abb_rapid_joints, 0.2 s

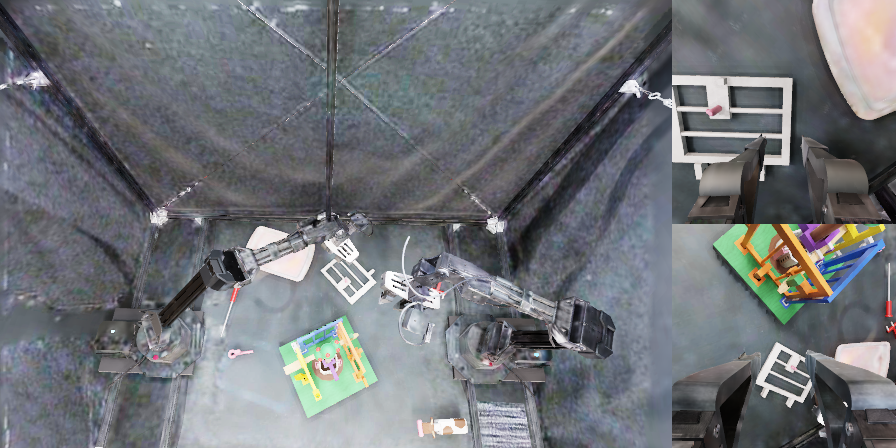R joints -22 -23 18 18 74 -102, 62 -157 275, -16 42 -89, 24 89 38, 34. L joints 30 48 -42 0 83 -16, 273 -25 58, 0 -2 -100, 72 70 -1, 32. Camera -197 -1 1249, 44 -2 -90, 2 -100 3
T_ROB_R: MoveAbsJ [-22.0,-22.8,18.1,18.5,74.4,-102.4], vmax, fine, tool0;
T_ROB_R: g_MoveTo 34.5;
T_ROB_L: MoveAbsJ [29.9,48.0,-42.2,0.1,82.6,-15.9], vmax, fine, tool0;
T_ROB_L: g_MoveTo 32.4;

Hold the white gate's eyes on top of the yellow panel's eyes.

T_ROB_R: g_MoveTo 35.0;
T_ROB_L: MoveAbsJ [29.9,48.5,-42.0,0.5,82.6,-15.4], vmax, fine, tool0;
T_ROB_L: g_MoveTo 31.8;
